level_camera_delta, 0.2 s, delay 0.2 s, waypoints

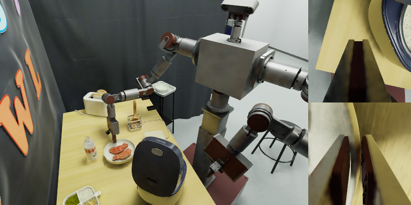R -279 962 929, 5 93 -36, -46 34 82, 7. L 223 656 450, -34 94 2, -60 -24 77, 0. Base. Camera 1010, 0 56 83, 100 0 0

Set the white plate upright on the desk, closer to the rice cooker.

R500515500500500500493 L499500500500500500500 B500500500
